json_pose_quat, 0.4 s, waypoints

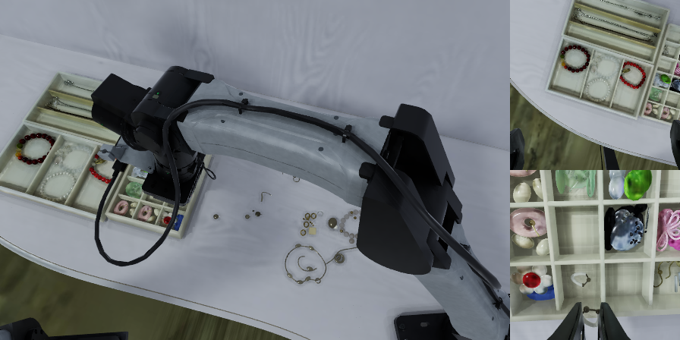R 253 124 62, 7 14 -99, 94 -34 1, 12. L 273 360 300, 44 1 -90, 1 -100 0, 98. Camera 8 27 608, 44 -5 -90, -6 -100 3
{"right": {"position": [0.253, 0.124, 0.062], "rotation": [0.041, -0.817, -0.571, -0.069], "gripper": 0.012}, "left": {"position": [0.273, 0.360, 0.300], "rotation": [0.004, -0.974, -0.005, -0.228], "gripper": 0.098}}

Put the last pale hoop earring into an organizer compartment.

{"right": {"position": [0.246, 0.132, 0.055], "rotation": [0.051, -0.812, -0.577, -0.071], "gripper": 0.009}}
